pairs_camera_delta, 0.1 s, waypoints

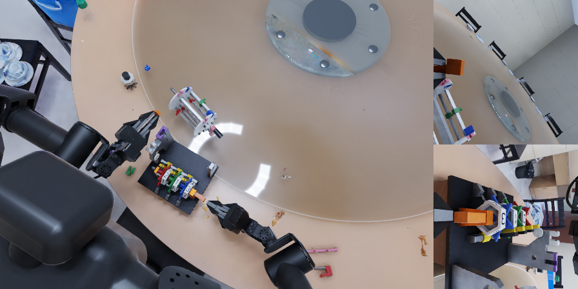R -16 203 888, -78 -32 54, 52 -82 25, 0. L -199 -88 827, 58 -73 36, 59 69 42, 9. Camera 1010, 0 -30 -95

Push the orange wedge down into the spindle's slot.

R: position x=+0 y=+0 z=+0 rotation rx=-0.2 ry=+0.0 rz=-0.2 | L: position x=+4 y=-4 z=-6 rotation rx=-6.1 ry=+1.2 rz=-7.5 grip=-9
